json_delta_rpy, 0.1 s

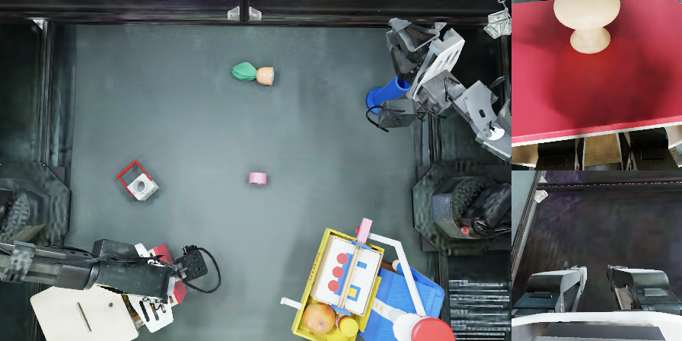R 281 -241 262, 80 53 -26, 21 15 97, 22. L -163 221 51, -23 37 -90, -91 -42 6, 15. Camera -7 3 835, 11 -4 -99, -1 -100 4

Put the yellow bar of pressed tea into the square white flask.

{"right": {"grip": 0.34}, "left": {"position": {"x": 0.3, "y": -0.3, "z": 1.4}, "rotation": {"roll": 0.2, "pitch": 0.0, "yaw": -0.3}, "grip": 0.15}}
